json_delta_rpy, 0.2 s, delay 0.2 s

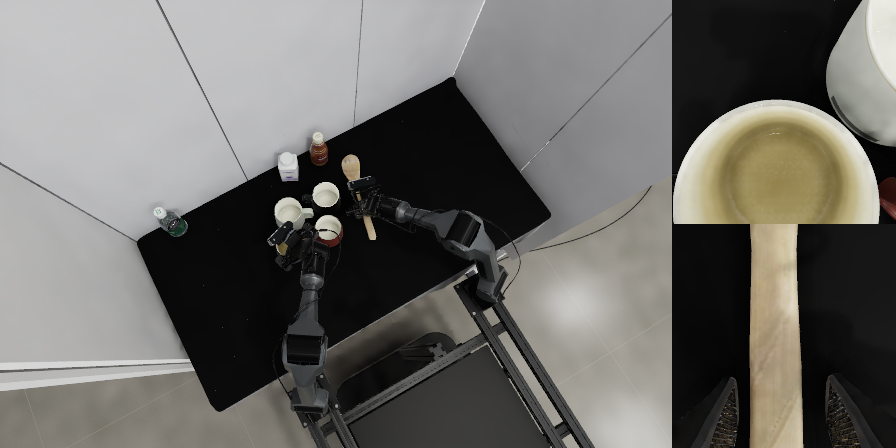R 407 -137 13, 28 -8 -96, -27 -96 0, 37. L 406 132 82, 45 16 -88, 34 -94 1, 96. Camera 63 186 1414, 24 -15 -96, -52 -85 0

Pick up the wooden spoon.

{"right": {"position": {"x": 0.2, "y": 0.1, "z": -0.5}, "rotation": {"roll": 0.2, "pitch": 0.1, "yaw": 0.0}, "grip": 0.00}, "left": {"position": {"x": -0.1, "y": -0.4, "z": -0.2}, "grip": 0.95}}
